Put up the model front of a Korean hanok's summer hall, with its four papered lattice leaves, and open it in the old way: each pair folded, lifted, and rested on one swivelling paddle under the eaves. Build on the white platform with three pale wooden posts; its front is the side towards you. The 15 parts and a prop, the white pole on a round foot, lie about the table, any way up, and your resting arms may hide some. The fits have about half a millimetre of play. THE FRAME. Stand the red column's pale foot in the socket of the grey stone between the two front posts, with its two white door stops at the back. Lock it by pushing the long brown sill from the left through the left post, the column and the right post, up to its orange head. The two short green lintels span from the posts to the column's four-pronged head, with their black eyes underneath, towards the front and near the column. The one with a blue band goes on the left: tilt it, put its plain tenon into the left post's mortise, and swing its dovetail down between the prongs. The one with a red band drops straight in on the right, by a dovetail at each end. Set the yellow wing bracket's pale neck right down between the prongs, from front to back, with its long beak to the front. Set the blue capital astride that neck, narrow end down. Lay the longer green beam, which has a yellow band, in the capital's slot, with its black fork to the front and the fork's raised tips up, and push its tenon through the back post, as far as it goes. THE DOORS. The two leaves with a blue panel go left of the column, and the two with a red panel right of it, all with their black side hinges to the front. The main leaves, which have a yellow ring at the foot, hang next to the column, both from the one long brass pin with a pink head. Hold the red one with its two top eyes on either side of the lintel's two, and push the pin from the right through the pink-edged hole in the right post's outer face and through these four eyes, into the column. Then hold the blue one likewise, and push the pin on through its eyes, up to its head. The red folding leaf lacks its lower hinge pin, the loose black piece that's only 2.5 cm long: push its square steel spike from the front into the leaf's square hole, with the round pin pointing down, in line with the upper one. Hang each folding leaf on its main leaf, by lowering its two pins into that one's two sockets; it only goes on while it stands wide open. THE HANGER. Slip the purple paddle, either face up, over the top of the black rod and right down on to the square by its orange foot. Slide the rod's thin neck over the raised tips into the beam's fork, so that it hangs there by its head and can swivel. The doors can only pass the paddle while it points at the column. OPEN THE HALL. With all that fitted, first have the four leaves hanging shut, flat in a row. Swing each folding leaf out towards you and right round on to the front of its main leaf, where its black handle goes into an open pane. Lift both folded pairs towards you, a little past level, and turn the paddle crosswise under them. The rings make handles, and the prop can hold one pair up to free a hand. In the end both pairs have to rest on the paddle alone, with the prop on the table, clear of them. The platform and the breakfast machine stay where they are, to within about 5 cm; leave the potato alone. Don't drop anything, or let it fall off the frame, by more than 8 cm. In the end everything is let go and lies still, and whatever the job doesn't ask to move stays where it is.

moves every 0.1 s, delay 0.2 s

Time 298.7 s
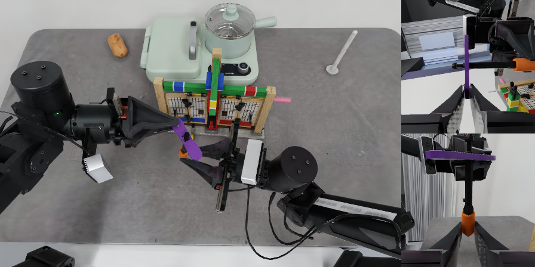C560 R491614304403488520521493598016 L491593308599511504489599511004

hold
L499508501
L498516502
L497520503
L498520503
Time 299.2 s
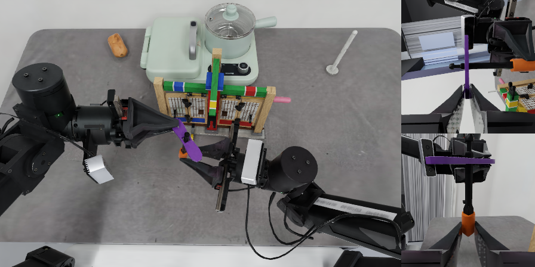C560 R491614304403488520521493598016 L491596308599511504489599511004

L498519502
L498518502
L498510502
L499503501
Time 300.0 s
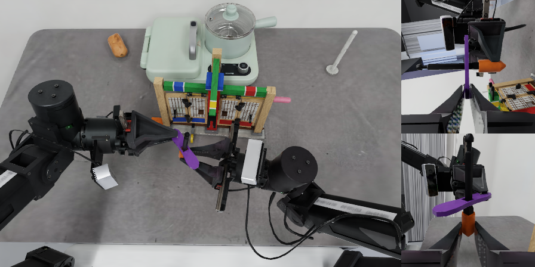C560 R491614304403488520521493598016 L490605309599511504489599511004

L500505501
L499507501
L499507501
L500506501
L500507501
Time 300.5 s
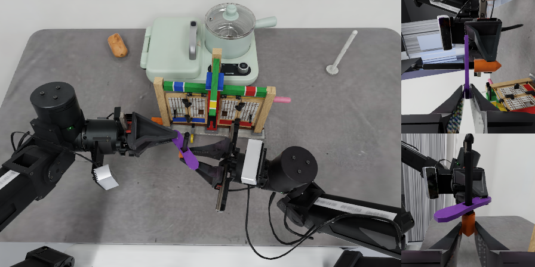C560 R491614304403488520521493598016 L490607309599511504489599511004

L500504501
L500502500
hold
hold
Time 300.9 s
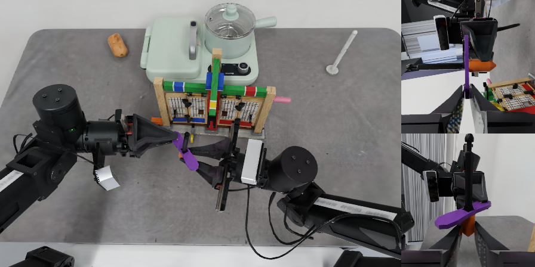C560 R491614304403488520521493598016 L490608310599510504489599512004

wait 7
L500501500499500500514
L500501500499500500510
L500501500500500500507
hold
L500498501
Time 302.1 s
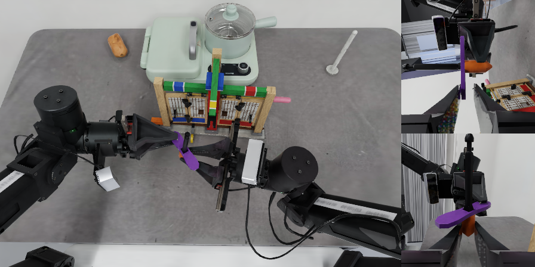C560 R491614304403487520521493598016 L490609309599511503489599511014

L500497501
R505513496498504500490 L488496501
R510524492496509499490 L477495500
R516539496493521498490 L471495500496498500500
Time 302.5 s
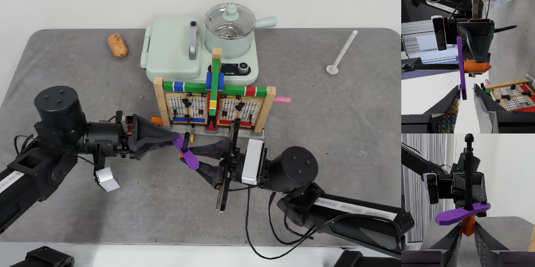C560 R491615303403487521522493597016 L489609310599511504489599510014

R518547503491530497490 L471495502492495500500
R522545523493536495490 L473499509482487501500
R525537539496537495490 L475502514473481501500
R524524538498529496490 L472505517465475500500
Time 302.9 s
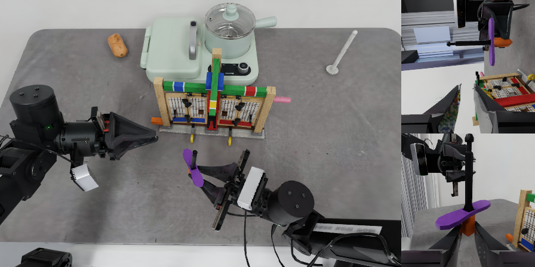C560 R497632303414497551551502586016 L477609311599513511487599498014

R521516529499520497490 L468508518462471499500
R513507520500510499490 L466509515461469496500
R506503516501504500490 L465510513461467494500
R502500509 L464511510463466491500
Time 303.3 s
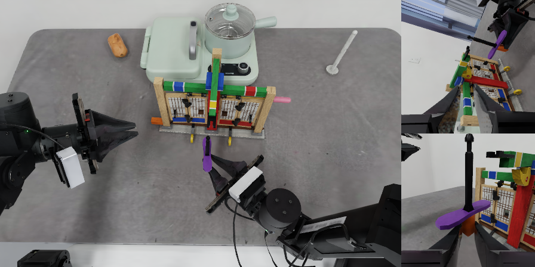C560 R503640314431502572573501569016 L468612316592522533493591458014

R500500503 L463513507464466489500
R500500501 L462514503466465487500
R500501501 L462515500466464486500
R500501501 L462514496469463485500
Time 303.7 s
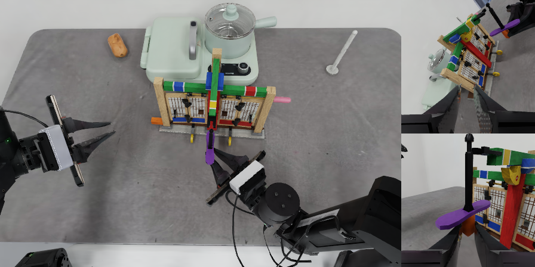C560 R504640318433501575575501567016 L454617319575534556526562426014

R500501501 L462514493471462484500
L465512490475464484500
L467512489478465484500
L475508490484472487500
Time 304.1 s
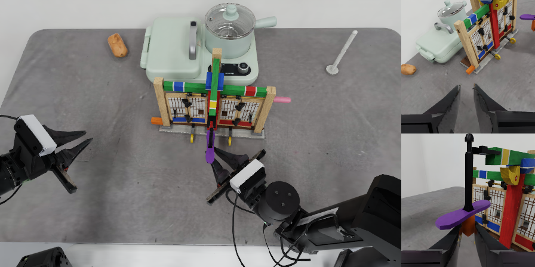C560 R505640319433501574575501567016 L439624317550550571573520434014

L482505492489478490500
L490501497495488495500
L495498500499495498500
L498496502
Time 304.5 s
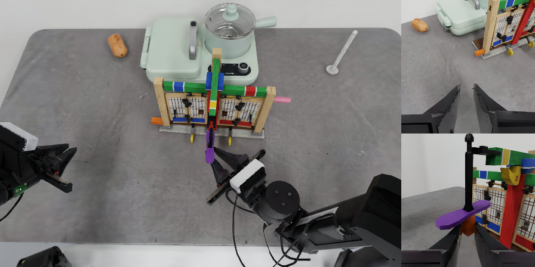C560 R504640318433501574574501567016 L432628313536557573590500456014

L499495502
L499495502
L499495502
L499495503
L499495503
L499495502
L499494502
L499494502
L500494503
L500494503
R500500503 L500494503
